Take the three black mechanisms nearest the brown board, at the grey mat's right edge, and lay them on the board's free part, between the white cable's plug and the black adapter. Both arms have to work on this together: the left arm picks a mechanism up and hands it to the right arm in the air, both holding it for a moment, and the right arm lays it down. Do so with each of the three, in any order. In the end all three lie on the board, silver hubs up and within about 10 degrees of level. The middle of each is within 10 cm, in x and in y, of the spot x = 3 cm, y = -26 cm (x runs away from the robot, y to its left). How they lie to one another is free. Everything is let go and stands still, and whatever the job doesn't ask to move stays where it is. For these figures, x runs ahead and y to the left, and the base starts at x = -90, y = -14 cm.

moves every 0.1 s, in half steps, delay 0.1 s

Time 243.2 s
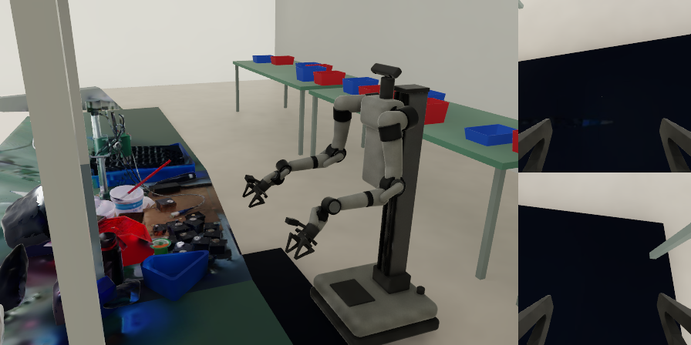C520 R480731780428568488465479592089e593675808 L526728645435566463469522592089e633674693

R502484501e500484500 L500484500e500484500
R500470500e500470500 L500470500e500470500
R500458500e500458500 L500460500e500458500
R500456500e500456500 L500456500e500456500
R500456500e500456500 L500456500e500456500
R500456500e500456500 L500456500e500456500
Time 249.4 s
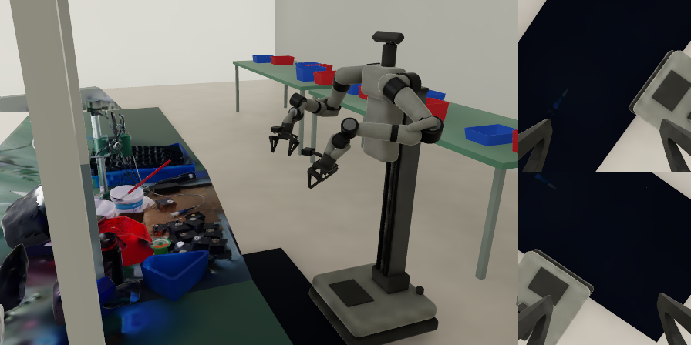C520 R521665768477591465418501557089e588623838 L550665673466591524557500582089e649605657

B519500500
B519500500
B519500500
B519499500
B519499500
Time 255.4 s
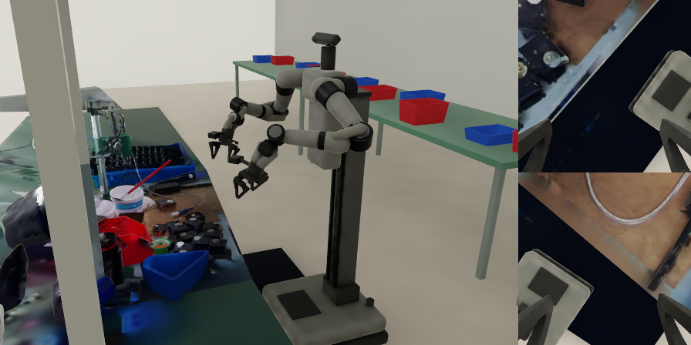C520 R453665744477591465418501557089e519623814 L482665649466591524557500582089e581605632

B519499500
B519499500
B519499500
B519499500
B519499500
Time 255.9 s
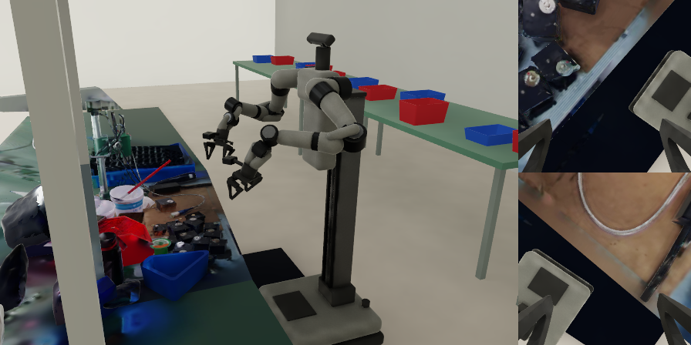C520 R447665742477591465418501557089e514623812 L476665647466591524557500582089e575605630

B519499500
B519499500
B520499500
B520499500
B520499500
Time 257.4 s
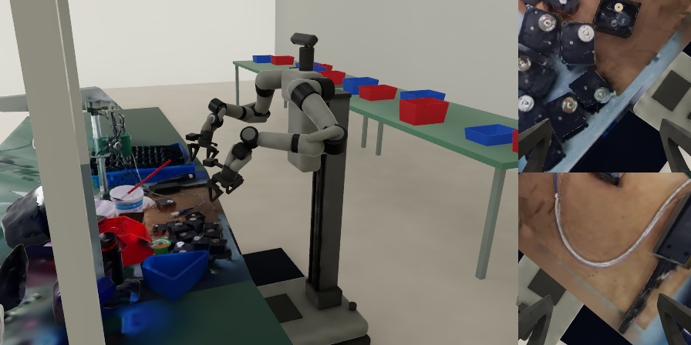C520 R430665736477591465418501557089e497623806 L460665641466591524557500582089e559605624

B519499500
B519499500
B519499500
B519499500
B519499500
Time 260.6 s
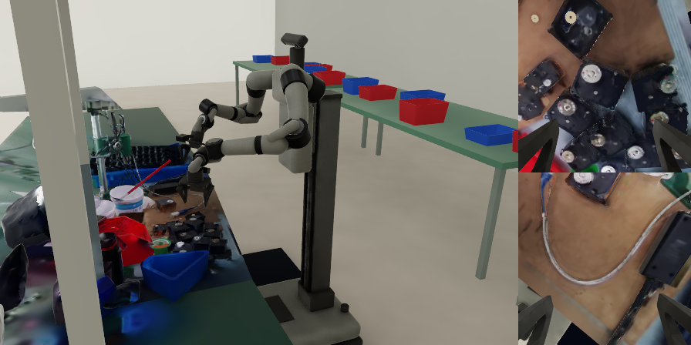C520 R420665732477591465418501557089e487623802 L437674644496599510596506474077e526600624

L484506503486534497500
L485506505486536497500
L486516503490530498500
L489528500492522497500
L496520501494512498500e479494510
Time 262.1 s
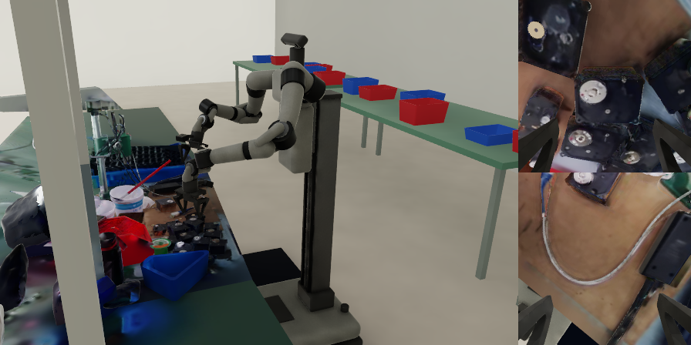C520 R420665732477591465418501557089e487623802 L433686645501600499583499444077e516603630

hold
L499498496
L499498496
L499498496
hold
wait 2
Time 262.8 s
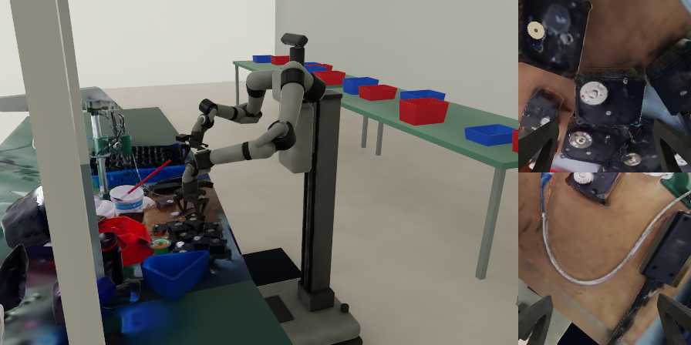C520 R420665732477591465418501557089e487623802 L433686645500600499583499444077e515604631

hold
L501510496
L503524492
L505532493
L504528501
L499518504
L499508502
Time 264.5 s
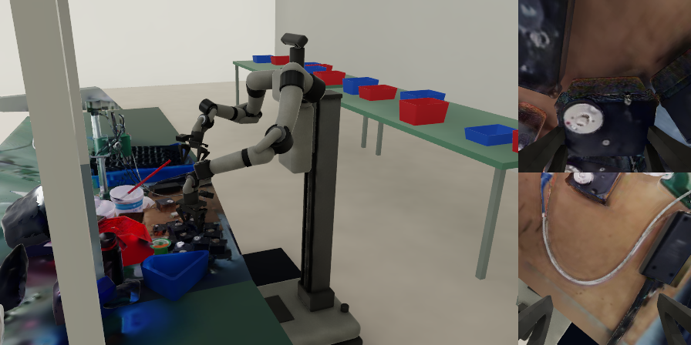C520 R420665732477591465418501557089e487623802 L434696643501600499583499444056e513608634

L501500503500500500460
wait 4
R505504485494500504500 L502470501
R512508468488500509500 L502442501
R515512459487500508500 L498426495
R514512461488500509500e518512496 L492422482497496501490
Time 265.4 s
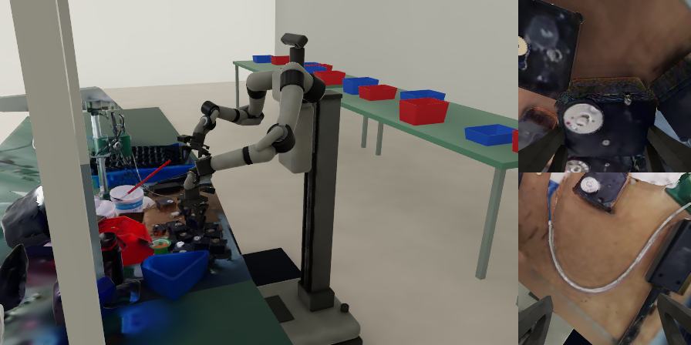C520 R422666729474588461418501557089e490626801 L434691646501600501582500443056e515606632

R515510459486500510500e516506502 L494442494498484499490
R519512458487500508500 L496462501498476499490
R520516463489500507500 L498480510498470499490
R518512457487500508500 L498488512498466499490
R512510460486500510500 L500492517501464498490
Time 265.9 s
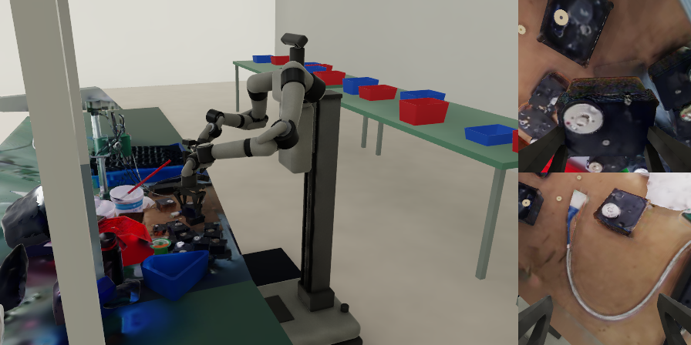C520 R425669718467581451418500557089e495629800 L432680646499600499591501459057e518602629

R517510459486500510500e512500502 L499492519501464498490
R516512461488500509500e509498503 L497492520501466498490
R517516466489500507500 L498492518501466498490e489498507
R512516468488502509500 L496490522501466498490e487494508
R516516463488502509500 L492486521500464500490
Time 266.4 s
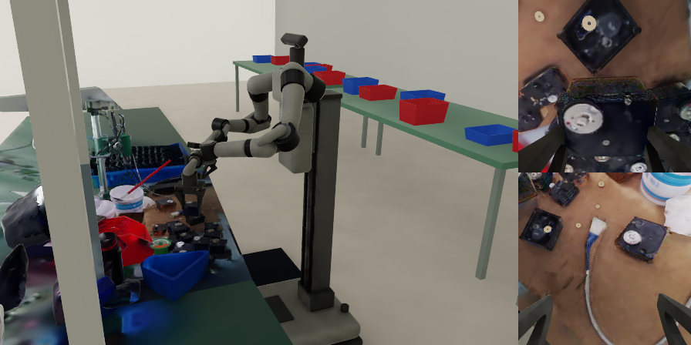C520 R428670707460571441417500556089e499632799 L433681650501600499600499491057e518605630

R516516463488502509500 L484478520501464503490
R514516462487502508500 L490482522502466501490
R513516464489502507500 L494490523500466500490
R516516463489500507500 L496492524500466500490e475496516
R514512461487500508500 L495490526503466499490e473492516
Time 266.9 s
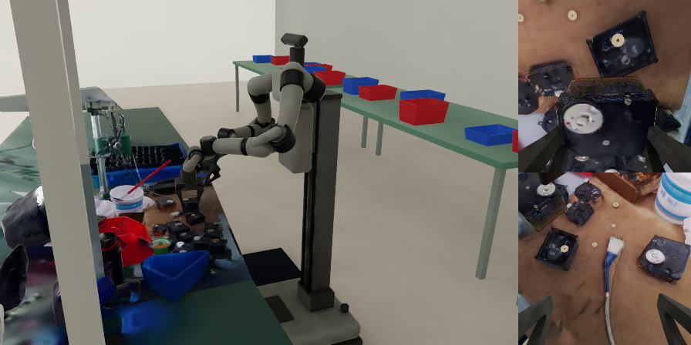C520 R432673697455560434418500557089e503635796 L431679655500600499597500524057e514607633

R516516463488500509500 L485484518500464500490
R516516461488502509500 L481482512499462504490
R516514461487502508500 L487484519499464502490
R514514462487500508500 L492490521502466501490
R512514466491500507500 L493492519502468501490
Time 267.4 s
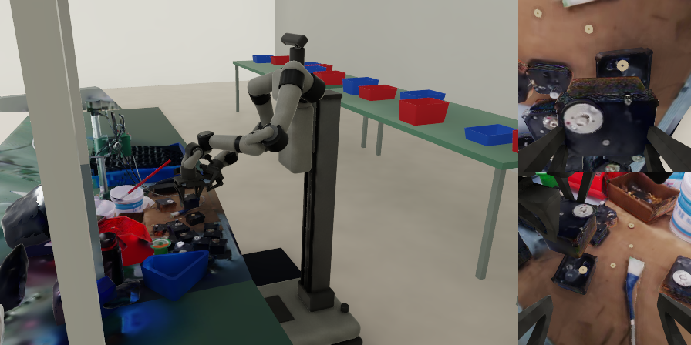C520 R435676687450548428418500557089e507639791 L430678660500600499584500554057e508608639

R510510478 L494492511500480500490e480492514
R506502479496500501500 L494492511500480500490e480490514
R499502480e515512476 L491490507500476500490
R501504479497500501500e516512474 L488488510499478502490
R504502484 L488488509501486503490
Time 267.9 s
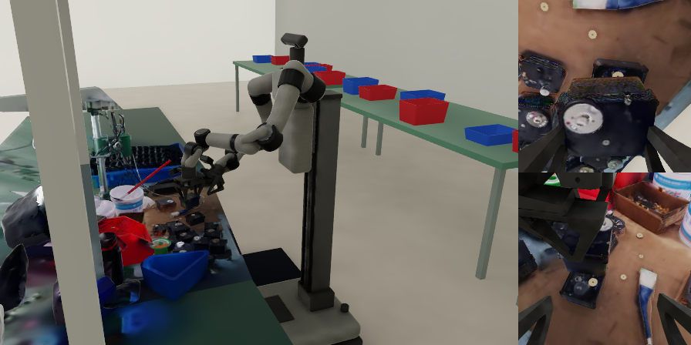C520 R436677681448543426418500557089e509641786 L430678664502600499571499571057e504609643

R502508490 L490488505501488503490
R498504487 L493492502499482502490
R497502484 L494492506500480500490
R498500482 L493492508502482501490
R498500489e508506484 L492492504501488503490
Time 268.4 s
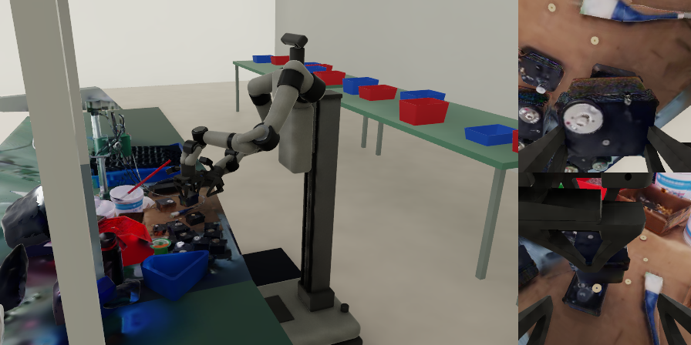C520 R435678679448542426418501558089e510643783 L429677666501600500560499580057e501609646

R500500494e510504489 L494494498
R503502497 L495494496
R502502501 L495494496
R501502503 L495494496
L497494497
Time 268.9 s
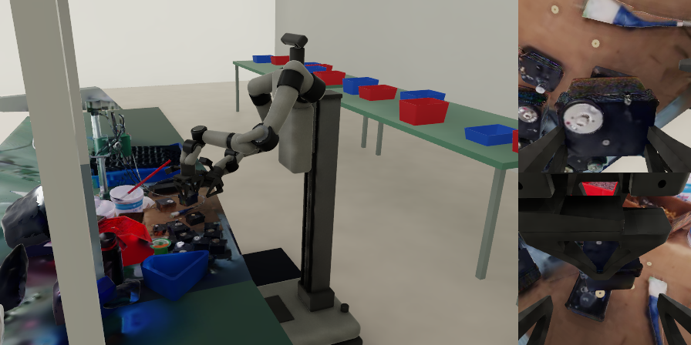C520 R435677677449542425418501557089e511644781 L429677666501600500558499582057e501610647

L496496499
L498496499
hold
hold
R490498488500500500493
R482500481500500500493
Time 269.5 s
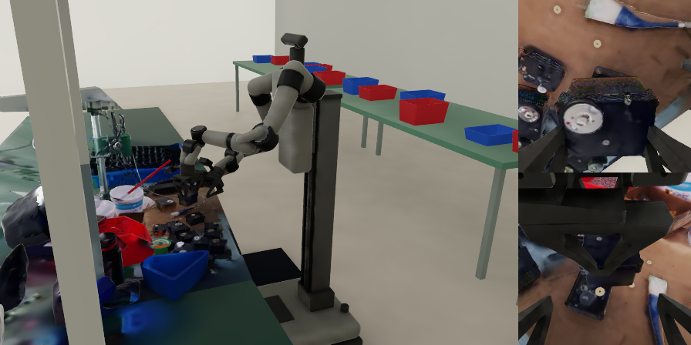C520 R435678677449542425418501557088e511644780 L428677666501600500557499582057e501610647

R480500478
R486494484
R490494486499500502493
R490498486502500501493
R488498485
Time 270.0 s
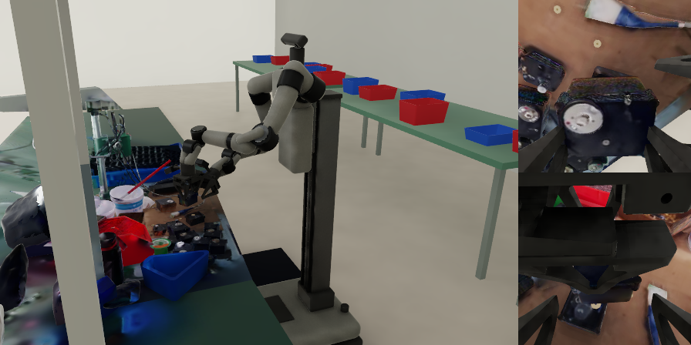C520 R431679674448543426418501558077e509645777 L428677666501600500557499582057e501610647

R488494485
R491496484
R493500485
R498498487499498502460
R501496492499498502460
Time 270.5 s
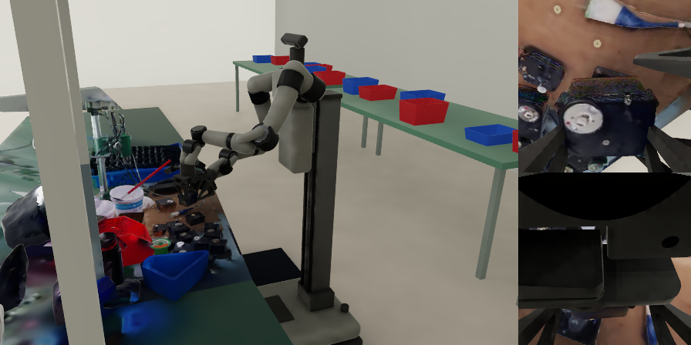C520 R428679672448543427419500558068e507645774 L428677666501600500557499582057e501610647

R503496492498498499460
R499496497500500500460
R499496496500500500460
R499494496497500501460
R499494497
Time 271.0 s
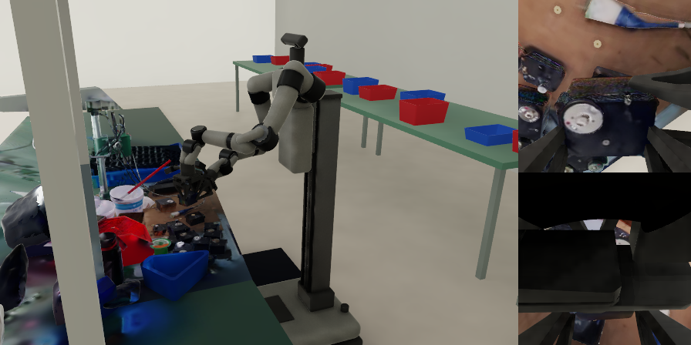C520 R429679671448543426418500557050e507645773 L428677666500600500557500582057e501610647

R498496499
hold
hold
L500498500500500500514
L500498500500500500508
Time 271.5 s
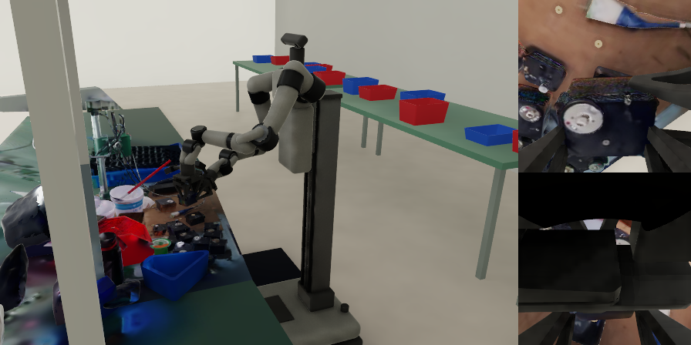C520 R429679671448543426418500557050e506645773 L428677666500600500557500582057e501610647

L500498500500500500507
hold
hold
hold
R501500498492500505490 L499496497508500495512
R501502498485500512490 L496492494516500486512
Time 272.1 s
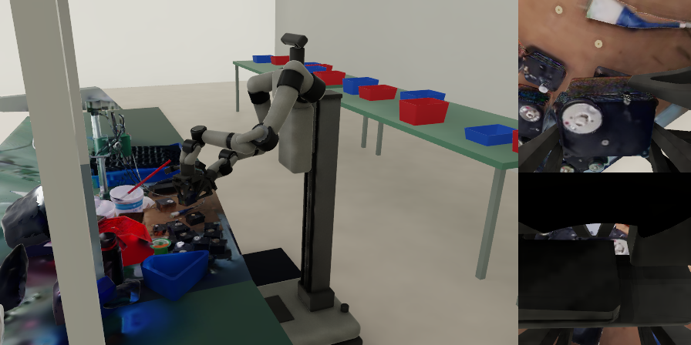C520 R429678671448541425418500557050e506645773 L428676666501600501557499582065e500609647

R503516503491500507490 L494470494512502490516
R502528505 L493450491503502499510
R494522517 L494448487
R486514527501502498490 L503462480
R473508550503512497490 L505484463500504500500
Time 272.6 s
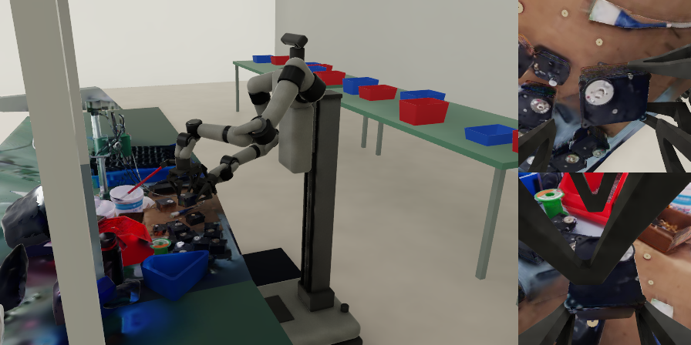C520 R427681672446534423418500558050e508645774 L426668663504600506558493581082e499603644

R472508564503518497490 L502496460500508500500e508474477
R477504558501518496490 L498498470500508500500e506474483
R474504559503520497490 L488500457494512504493
R471502562504522495490 L485510452494516504493
R467500569504522495490 L486518444495516502495
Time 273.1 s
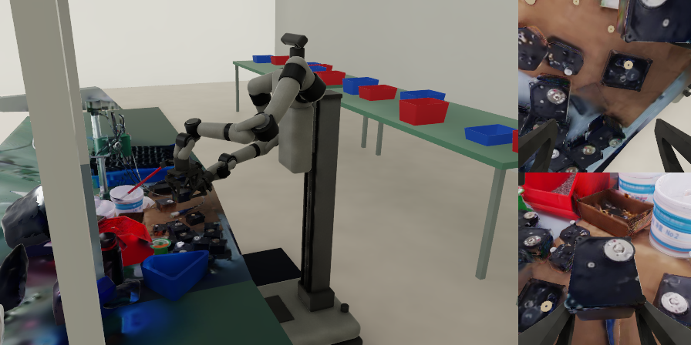C520 R421682684437536431426500567050e511645777 L426667657504600507563492577080e501598640

R468500569503522497490 L487520442495516502500
R471502568503524497490e531506492 L488520445494516504500
R472504566504524495490e533508484 L488520447496516505500
R473502563502522494490 L491522450497514503500
R469496563501522496490 L491524454495512502500
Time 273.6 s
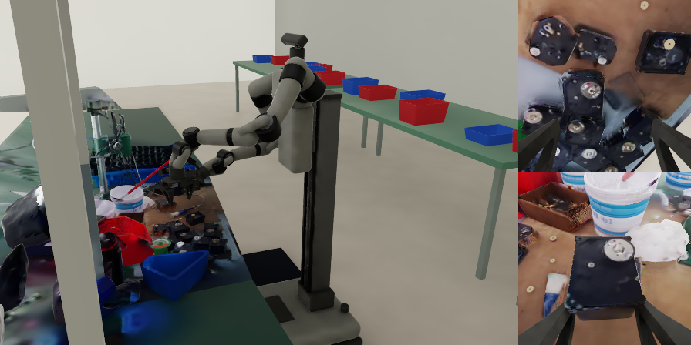C520 R411682702425539447443501582050e516646776 L422673643502600503575497566076e503599638

R467498567503524497490 L491524461497512503500
R484498537501514498490e519506477 L496514477497508501500
R489508530501510498490e521506471 L498518487
R488516532501512496490 L495524490499504502500
R484520539501512496490 L496530492
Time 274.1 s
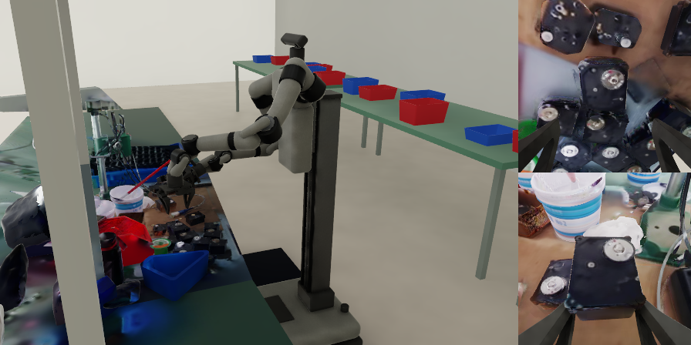C520 R404682714418540459455500589050e519648773 L421678636501600500579499562076e504600637

R492516523501508496490 L499520497500504500500
R498520512 L497514501
R501520504e510502478 L496512501
R502524505e510502478 L497514501
R503518503 L498514499
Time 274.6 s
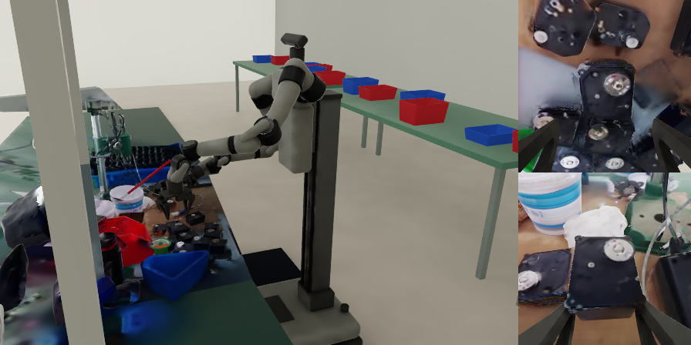C520 R402687718417542463459501591050e519648770 L421682635501600500579499561076e503602639

R503520503 L498512499
R502520505 L496512499
R502518505 L497512501
R501514503 L497510501
R501508503e507500488 L497504501
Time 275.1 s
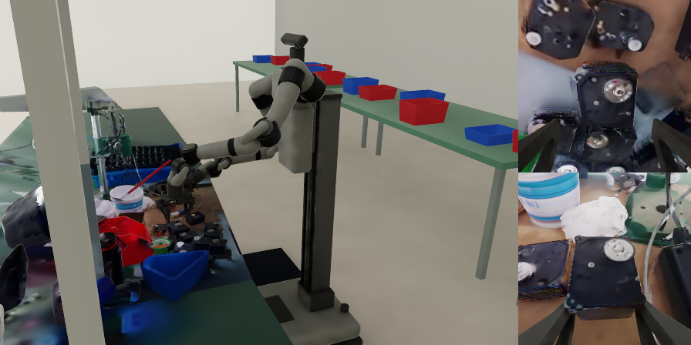C520 R403691718417542463460501592050e519649768 L422685635501600500579499561076e503604640

R501502503e507500488
hold
R503502503
R503500503
hold
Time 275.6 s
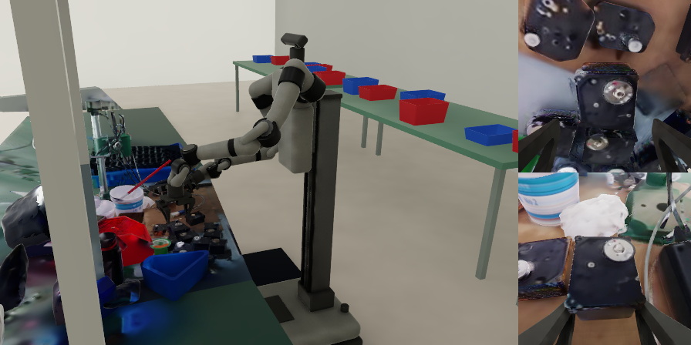C520 R402692718417542463460501592050e520649766 L421686635501600500580499561076e503604640

hold
hold
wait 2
R503512503 L500510500
R506524506 L502522501
R507528505 L504530501
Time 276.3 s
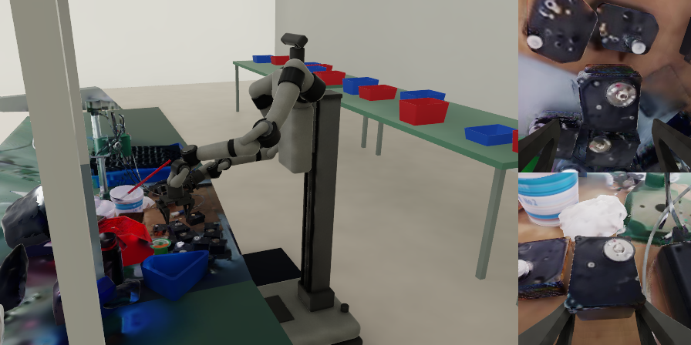C520 R402692719417542463460501592050e520649766 L421687635501600500580500560076e502605641

R508520503 L503528503
R502508501 L501520503
R500504500 L499508504
R502508501 L499506502
R500506500 L500508500
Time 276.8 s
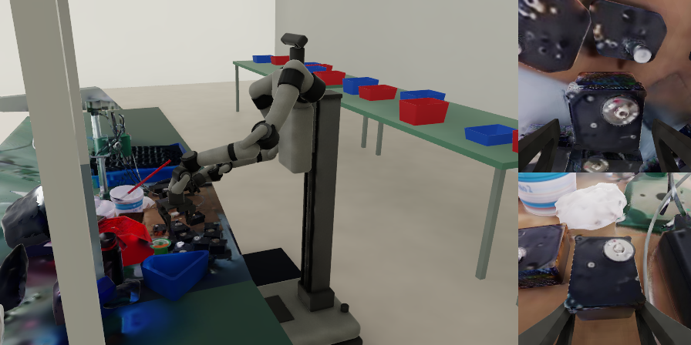C520 R403696720417542463460501592050e521649766 L421693635501600500580499560076e502607643

R500506500 L500514500
R500506500 L502516501
L501512503
R500504500503500499516 L499504502500500500460
R500502500502500501516 L500498500500500500460
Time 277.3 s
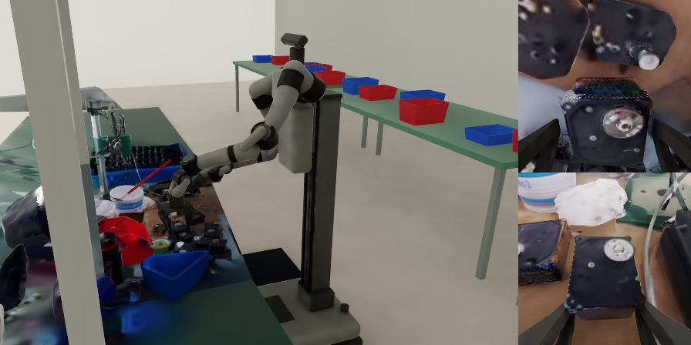C520 R404697720417543463460501592050e521649766 L422696635501600500580499560068e501608645

R500500500500500500514 L500496500499500502460
R501502498 L500496500500500500460
L499498502500500500460
L500496500500500500460
L503498499
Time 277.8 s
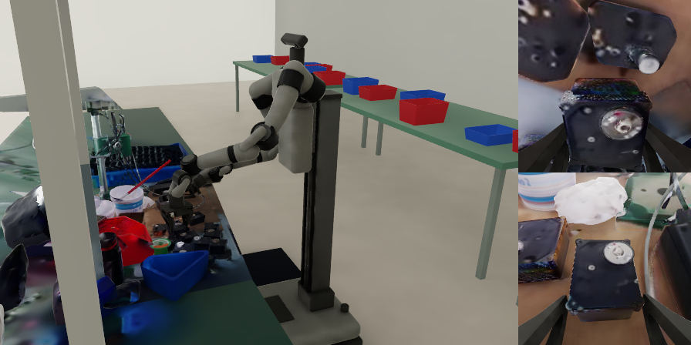C520 R404698720417543464460500592063e521649766 L421696636500600500580500560055e501608645

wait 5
R522482510 L500478500
R544464520 L500456500
R551440518501500498527 L499444497
R550434514501500496527 L496440492
R543442482501490498515 L501450498
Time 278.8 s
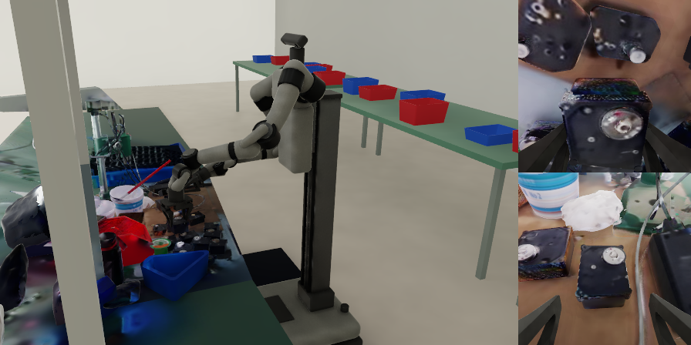C520 R410688723417542464460500592081e527648770 L421689636500600500580500560055e502606642

R546466451501480498500 L504460506501498498490
R543490452501480496500 L503470510
R540492453501478498500 L503476520500494500490
R541492445503476499500 L508480531500488500490
R545494435503474499500 L508482541502490501490
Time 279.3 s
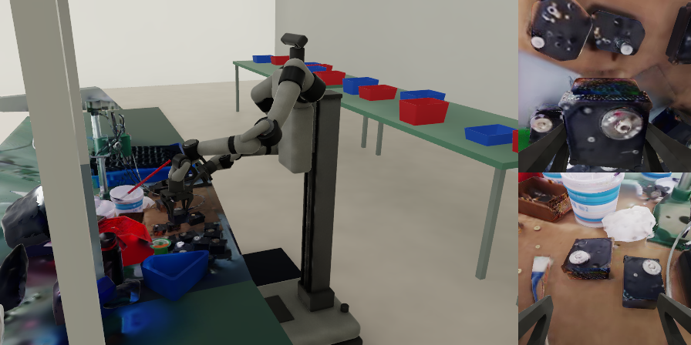C520 R417680713422542453449500586089e531647775 L422682637500600499578501562055e504603639

R527496461502484501500 L504488525
R523492461502484501500e482492521 L506492530500492500490
R532490448502478501500e475492523 L511492540501486498490
R540490436500474500500 L509490557502486501490
R526498465501484498500 L501490543502494501490
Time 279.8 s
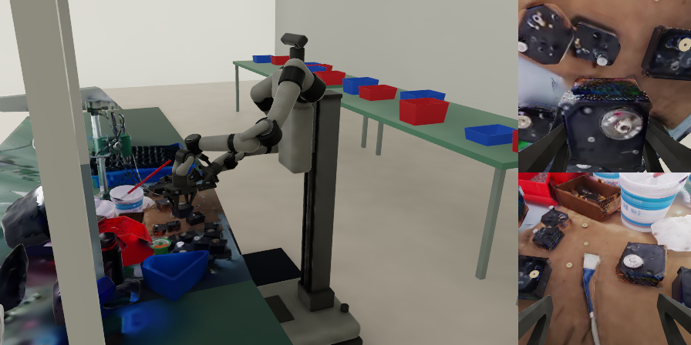C520 R427679698433542438432500574089e527646779 L425679646501600499571500571055e503603640

R526500463503484499500 L505494538502492501490
R532500452503480499500 L507492539500488500490
R534496447500478500500 L508492543500490500490
R524498464502484501500 L504494542502492501490
R513500471503490499500e473496503 L502492535501492503490
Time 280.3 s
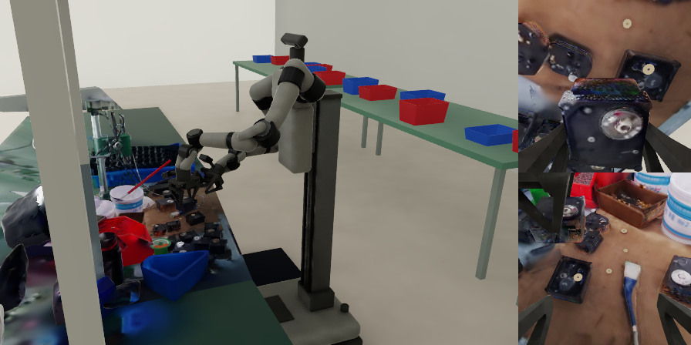C520 R434678687443542429422501563089e523645780 L426678656501600499564500577055e502605643

R506500472503494499500e474498497 L504494529499492502490
R499500480 L504494529500494500490
R499502485502498501500 L501496526
R501500485 L501494520499496502490
R500498487 L502494518
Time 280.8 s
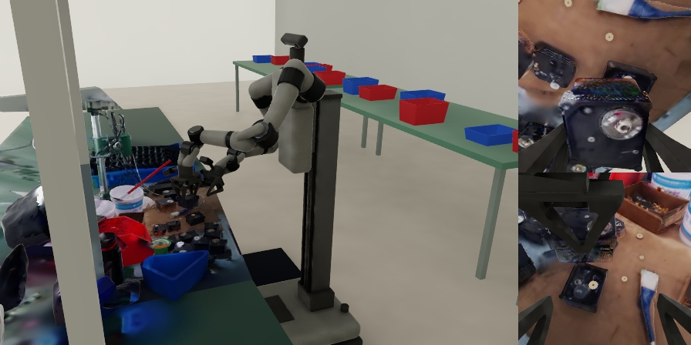C520 R435678681447542426419501559089e519646779 L427677662501600500560500580055e500607645

R499496485500498500500 L502496518500496500490
R498498487 L502496518
R500500489 L500496513499496502490
R503500492 L500498506
L499496504
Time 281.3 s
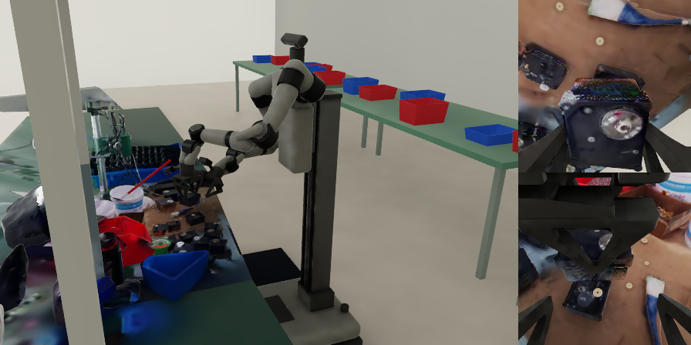C520 R435678678448542426418501558089e518646777 L428677665501600500557499582055e500607646

L497496501
L496494501
L498496499
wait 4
R490498486
R484498473
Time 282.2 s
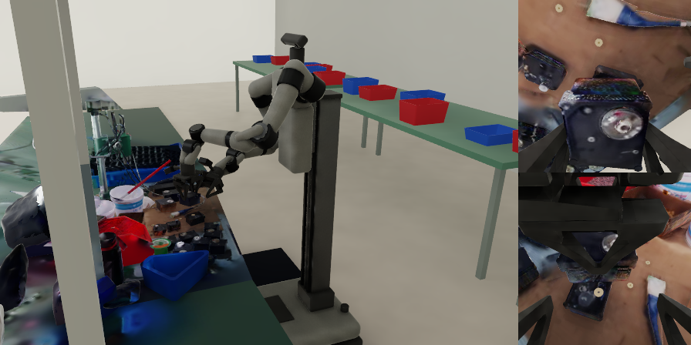C520 R435678677448542426418500558089e517646776 L428677666501600499557500582055e500608647

R481494470
R487492483
R490496488
R492498487
R490496486
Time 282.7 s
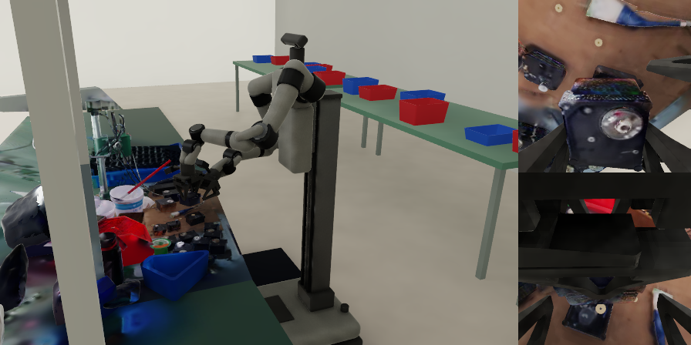C520 R432678672448542426418501558089e514647771 L428677666501600499557500582055e500608647

R490496486
R490498488
R491496488
R491494488
R494496494500500500460
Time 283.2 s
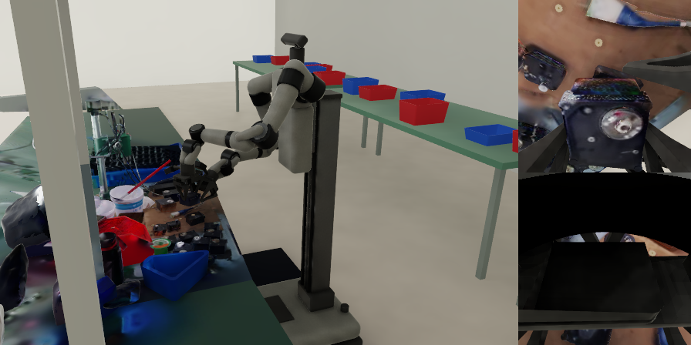C520 R430679669448542426418501558089e512647768 L428677666501600499557500582055e500608647

R499496497500500500460
R500496500500500500460
R499498502500500500460
R499498502500500500460
R497496501500500500460
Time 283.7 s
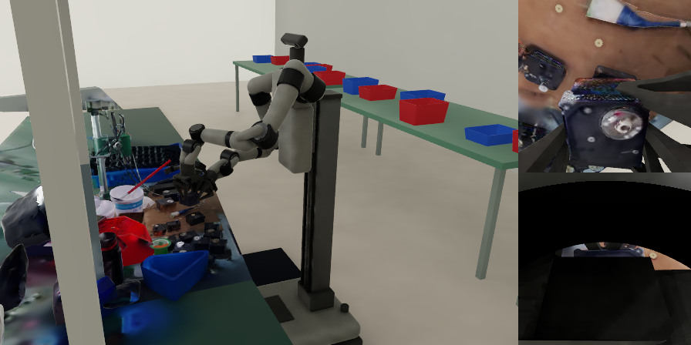C520 R429678668448542426418501557058e511647767 L428677666501600499557500582055e500608647

R499496502
R499498502
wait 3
L500498500500500500514
L499498502500500500508
L500498500500500500507
hold
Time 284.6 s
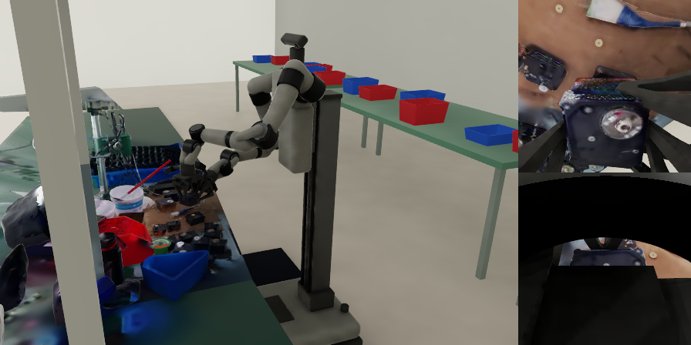C520 R429678668448543426418501557058e511647767 L428677666501600499557500582061e500608647

hold
hold
R498498499492500505490 L498494499509500493512
R499502497483500511490 L496492494517500487512
R501516503489500507490 L491468490513500492515
R509532503 L492448493504502499510
